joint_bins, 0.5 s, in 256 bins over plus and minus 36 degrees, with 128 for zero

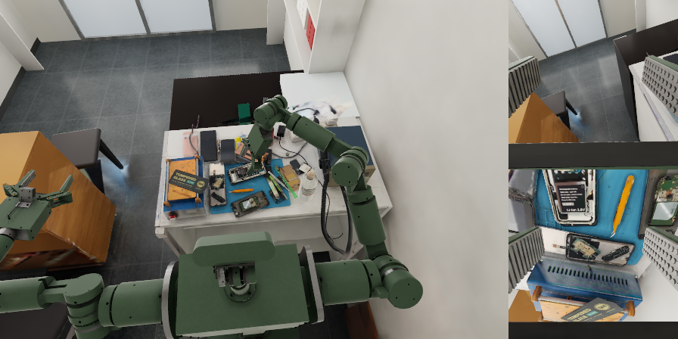R joints -137 -105 144 -45 -13 -80 -57, 514 -40 143, -4 36 -93, -97 -22 -4, 84. L joints -138 1 58 -128 83 -99 159, 340 511 444, 94 1 -35, -10 -95 -29, 85. Camera -123 -32 1125, 53 -4 -85, -9 -100 -1

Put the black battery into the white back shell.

138 134 130 117 131 128 131 255 128 128 128 128 128 128 128 255
